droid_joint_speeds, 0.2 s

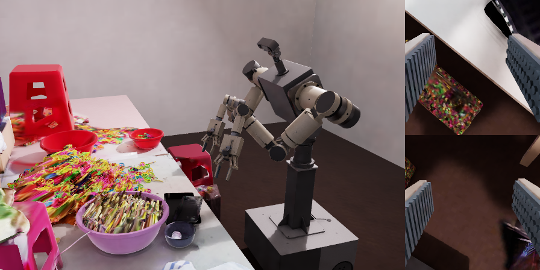R joints 161 -107 37 90 11 -99 -149, 558 -113 79, 44 27 -86, 51 -86 -1, 50. L joints -149 -113 123 -95 44 118 -56, 657 392 175, 45 42 -79, 67 -74 0, 45. Base. Camera 1172 1767 898, -28 -90 -34, -95 30 0

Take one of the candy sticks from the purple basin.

[0.00, 0.00, 0.00, 0.00, 0.00, 0.00, -0.01, 0.35, 0.00, 0.00, 0.00, 0.00, 0.00, 0.00, -0.01, 0.42, 0.007, 0.000, 0.00]
